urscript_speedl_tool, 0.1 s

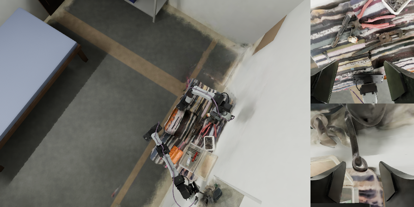R 341 1570 -360, 84 38 -38, -51 34 -79, 64. L 531 1490 267, 33 87 -37, -74 -1 -68, 87. Camera 1806, 0 97 23, 100 0 0

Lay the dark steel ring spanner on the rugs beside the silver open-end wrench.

speedl(in_tool([0.003, 0.002, 0.003, 0.00, 0.00, 0.00]), a=5) # right
rq_move(68) # right
speedl(in_tool([0.000, 0.000, 0.000, 0.00, 0.00, 0.00]), a=5) # left
rq_move(0) # left
